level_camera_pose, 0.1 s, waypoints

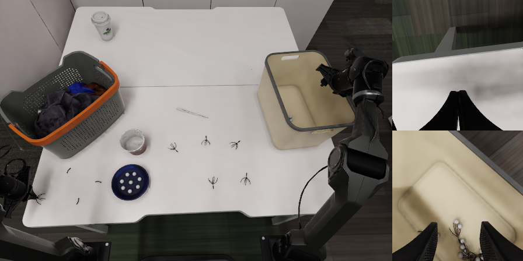R 481 611 513, 16 87 46, 77 18 -61, 39. L -538 827 181, 2 100 -1, 9 1 100, 2. Camera 866, 3 88 48, 100 -3 0
R620653378516587546577518439039 L365707295502600499509501600002

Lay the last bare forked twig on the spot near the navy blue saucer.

R620653378516587547577519438040 L370706296502600499508501600000
